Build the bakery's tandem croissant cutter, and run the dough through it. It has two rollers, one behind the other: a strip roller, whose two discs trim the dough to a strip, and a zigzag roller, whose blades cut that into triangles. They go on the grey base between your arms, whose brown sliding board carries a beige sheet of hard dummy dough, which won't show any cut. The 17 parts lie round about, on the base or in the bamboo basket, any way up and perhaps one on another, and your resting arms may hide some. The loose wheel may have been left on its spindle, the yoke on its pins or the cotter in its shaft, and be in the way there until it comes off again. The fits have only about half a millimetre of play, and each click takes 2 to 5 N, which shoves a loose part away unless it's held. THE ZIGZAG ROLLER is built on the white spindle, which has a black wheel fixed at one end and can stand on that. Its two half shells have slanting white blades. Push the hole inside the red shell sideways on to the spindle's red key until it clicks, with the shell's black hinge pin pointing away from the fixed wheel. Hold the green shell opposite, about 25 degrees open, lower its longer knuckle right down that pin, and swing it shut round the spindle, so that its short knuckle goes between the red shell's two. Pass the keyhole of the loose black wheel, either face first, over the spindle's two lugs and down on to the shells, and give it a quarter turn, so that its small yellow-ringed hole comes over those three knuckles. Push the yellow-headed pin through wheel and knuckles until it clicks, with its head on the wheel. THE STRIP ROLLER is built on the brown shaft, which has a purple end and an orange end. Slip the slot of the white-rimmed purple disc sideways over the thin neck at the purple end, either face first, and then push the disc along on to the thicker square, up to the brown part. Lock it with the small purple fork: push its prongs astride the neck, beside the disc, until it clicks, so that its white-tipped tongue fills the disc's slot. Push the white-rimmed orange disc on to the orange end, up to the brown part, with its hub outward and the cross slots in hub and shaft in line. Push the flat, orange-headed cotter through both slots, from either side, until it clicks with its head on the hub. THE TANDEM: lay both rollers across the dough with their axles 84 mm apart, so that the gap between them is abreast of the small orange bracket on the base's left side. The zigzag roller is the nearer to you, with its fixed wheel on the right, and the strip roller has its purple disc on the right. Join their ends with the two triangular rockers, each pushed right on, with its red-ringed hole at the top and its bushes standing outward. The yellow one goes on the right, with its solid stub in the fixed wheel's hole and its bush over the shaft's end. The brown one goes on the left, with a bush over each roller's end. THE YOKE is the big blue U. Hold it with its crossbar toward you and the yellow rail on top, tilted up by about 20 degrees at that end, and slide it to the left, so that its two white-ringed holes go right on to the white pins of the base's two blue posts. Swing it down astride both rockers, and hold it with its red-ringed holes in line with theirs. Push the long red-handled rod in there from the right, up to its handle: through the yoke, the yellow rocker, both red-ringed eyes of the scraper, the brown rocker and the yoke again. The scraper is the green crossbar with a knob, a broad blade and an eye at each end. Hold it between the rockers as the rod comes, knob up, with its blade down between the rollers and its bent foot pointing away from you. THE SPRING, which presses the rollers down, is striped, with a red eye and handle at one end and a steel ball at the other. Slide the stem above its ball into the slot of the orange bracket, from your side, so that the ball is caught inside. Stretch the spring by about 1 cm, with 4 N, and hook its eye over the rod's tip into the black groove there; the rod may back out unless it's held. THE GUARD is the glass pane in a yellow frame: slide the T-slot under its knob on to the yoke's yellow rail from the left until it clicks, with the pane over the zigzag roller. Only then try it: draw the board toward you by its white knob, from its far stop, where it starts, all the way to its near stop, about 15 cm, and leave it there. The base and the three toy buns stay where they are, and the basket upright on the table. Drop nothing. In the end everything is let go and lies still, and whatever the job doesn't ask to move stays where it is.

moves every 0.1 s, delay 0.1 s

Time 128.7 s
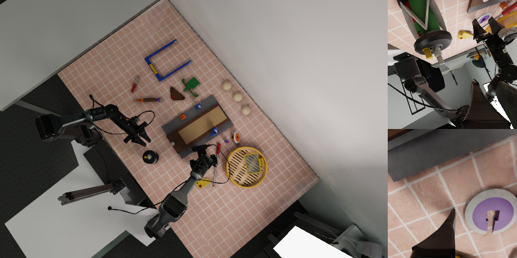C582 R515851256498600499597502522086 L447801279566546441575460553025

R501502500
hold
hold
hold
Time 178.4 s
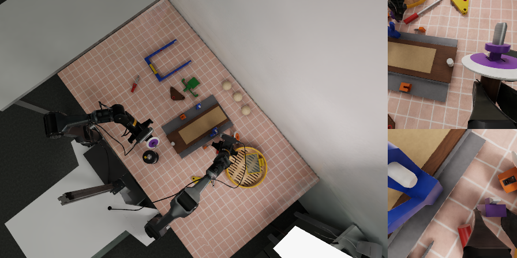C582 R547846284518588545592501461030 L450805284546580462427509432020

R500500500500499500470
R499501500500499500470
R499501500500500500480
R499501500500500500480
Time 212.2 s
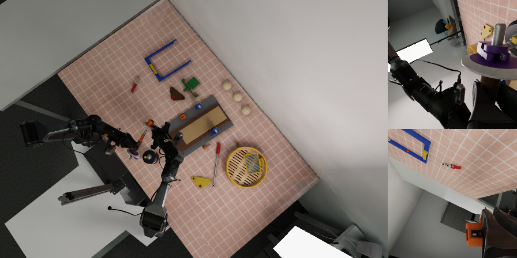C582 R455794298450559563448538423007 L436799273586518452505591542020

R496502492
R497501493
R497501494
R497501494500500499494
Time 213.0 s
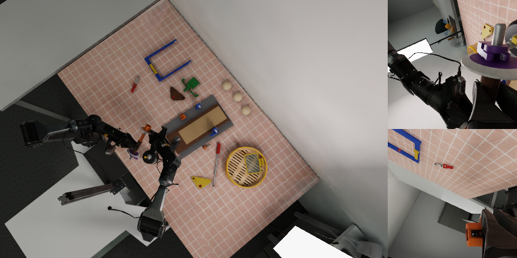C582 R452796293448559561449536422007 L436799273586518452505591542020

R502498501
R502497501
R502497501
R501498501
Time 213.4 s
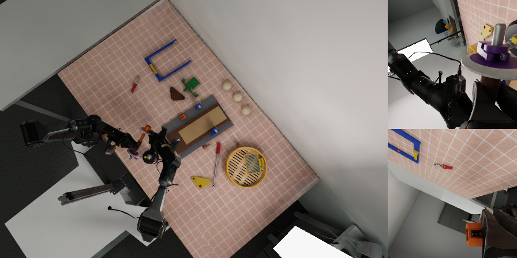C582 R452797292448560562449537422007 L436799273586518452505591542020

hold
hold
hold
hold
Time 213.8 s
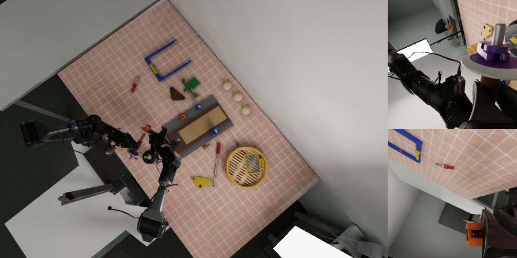C582 R452796292449559562449537423007 L436799273586518452505591542020

hold
R499501499
R499502498499500500494
R499503498
R498503497
R498503497
R497503495
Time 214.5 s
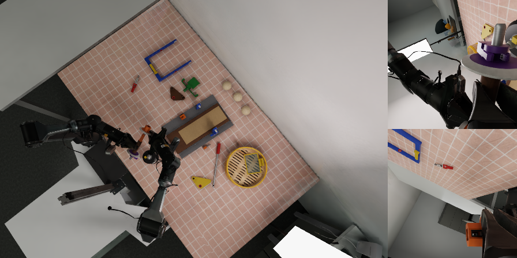C582 R451797292449560562449537422007 L436799273586518452505591542020

R496504494
R495505492
R495505493
R495504493499500500494
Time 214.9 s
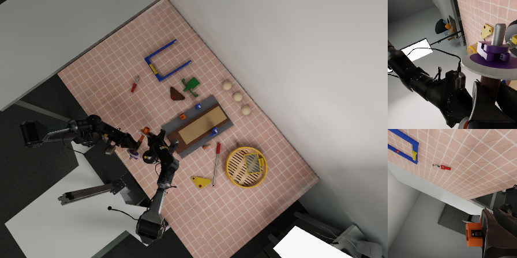C582 R450798290449560562449537422007 L436799273586518452505591542020

R495503494
R495504493
R495505493
R496504494
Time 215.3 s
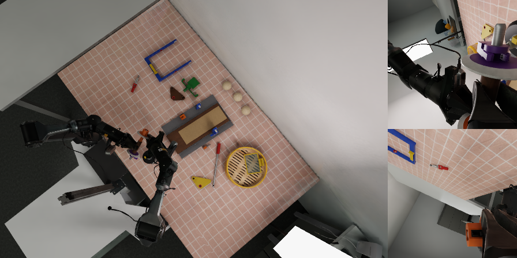C582 R448799287449560561449537422007 L435799273586518452505591542020

R498502497
hold
hold
hold
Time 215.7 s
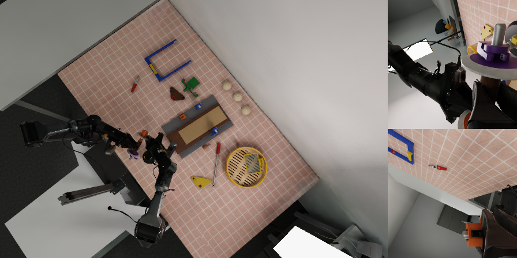C582 R448799286449561561449537422007 L435799273586518452505591542020

R499501500500499501494
R499501501501499502494
R497502497
R494504494
R493505492
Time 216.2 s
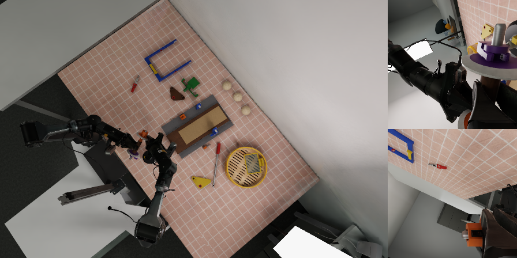C582 R447800286448559562449537422007 L435799273586518452505591542020

R494505492
R494504492
R494504493
R496503495
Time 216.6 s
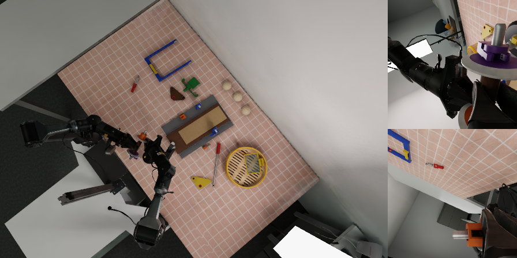C582 R446801283448559562449536422007 L435799273586518452505591542020

R496503495
R495503494
R496503495
R497502497
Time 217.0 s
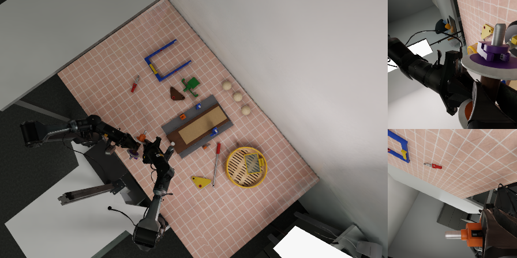C582 R445802282448559562449537422007 L435799273586518452505591542020

R498501498
R498501498
R498501498
R498501498
R498501499
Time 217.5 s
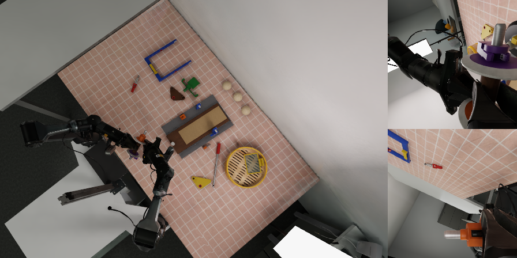C582 R444802282449559562448537423007 L435799273586518452505591542020

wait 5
R500500500
hold
R500500500500500501517
R500500500500500501518
R500500500500500501512
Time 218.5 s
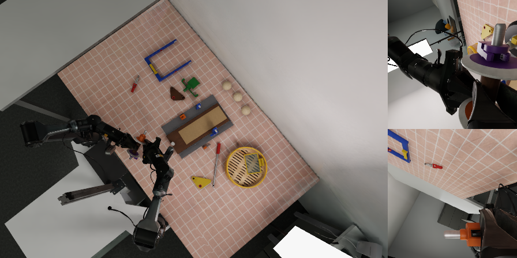C582 R444802282448559562449537423017 L435799273586518452505591542020

R502499501
R502499501
R502499501
R503498499
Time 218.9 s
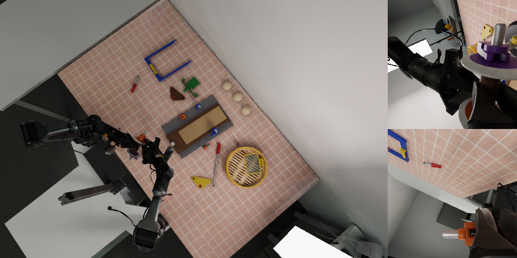C582 R444802281448559562449537422024 L435799273586518452505591542020

R504496497
R508492493
R511488489
R515485484
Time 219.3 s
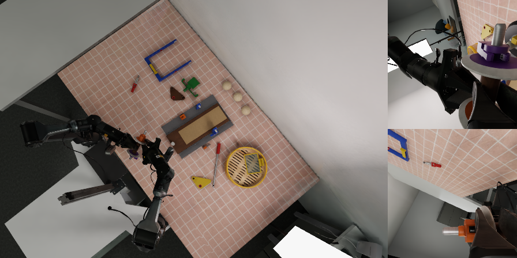C582 R445800280447558562449537422024 L435799273586518452505591542020

R517483481
R513489486
R507495492
R504498497
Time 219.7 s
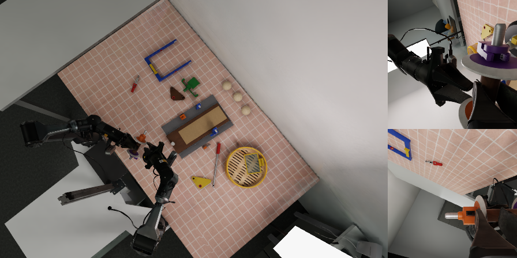C582 R448796276447557562448536422024 L435799273586518452505591542020

R504499499
R504499499
R503499499
R502499500
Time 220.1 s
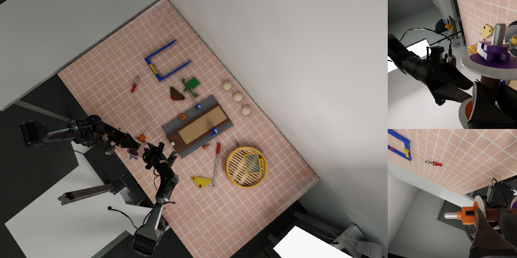C582 R449796275447558562449536422024 L435799273586518452505591542020

R502499500
hold
hold
hold
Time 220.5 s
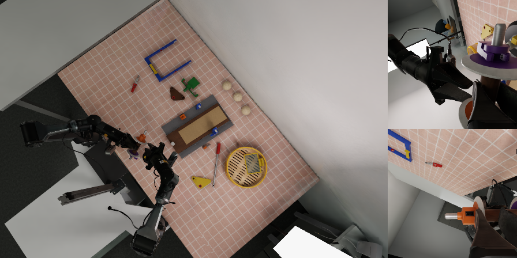C582 R449796275448558562448536422024 L435799273586518452505591542020

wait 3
R506507502499498495495
R513514504499495490495
R522523506498492484500
R528531507497490480500
R531534506496488479500
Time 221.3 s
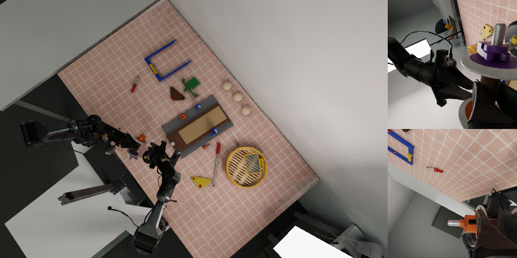C582 R454799277452564559457542420020 L435799273586518452505591542020

R533534506495487479500
R535534504495487479500
R536533503495487479500
R524524501496490486500
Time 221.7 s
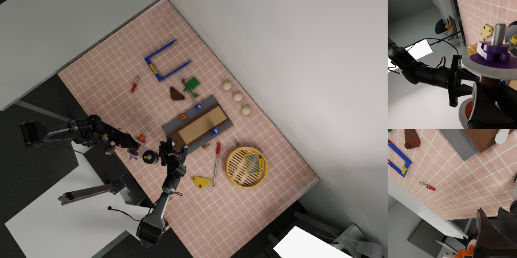C582 R465808279461577551478546414020 L435799273586518452505591542020

R525523501495490486500
R528525501495489485500
R523522500496491488500
R526524499495490487500
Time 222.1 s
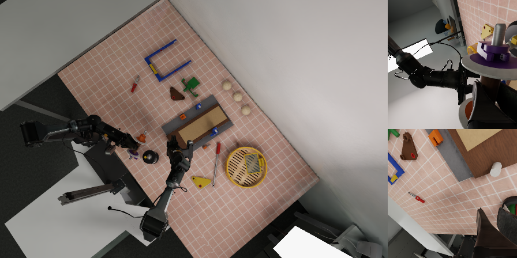C582 R474815279470585544495544410020 L435799273586518452505591542020

R530525499494489486500
R525520500495490488500
R528522498494490487500
R532524497493488486500
